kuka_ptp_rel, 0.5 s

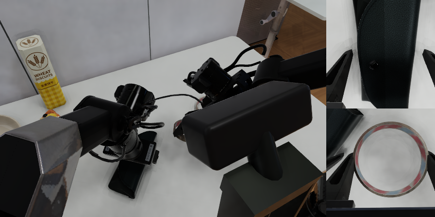R joints 38 94 -56 20 -3 38, 275 -128 74, 44 27 -86, 5 -96 -28, 85. L joints -48 120 -91 39 3 -5, 293 15 30, 23 -22 -95, -68 -73 0, 91. Camera -25 105 565, 60 -31 -74, -46 -89 0

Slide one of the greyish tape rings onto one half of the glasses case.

R: PTP_REL {A1 -7.87, A2 9.73, A3 -15.90, A4 10.99, A5 17.43, A6 6.44}
R: GRIP(72.3)
L: PTP_REL {A1 -0.09, A2 -0.73, A3 1.51, A4 -1.83, A5 0.16, A6 -0.35}
L: GRIP(55.8)
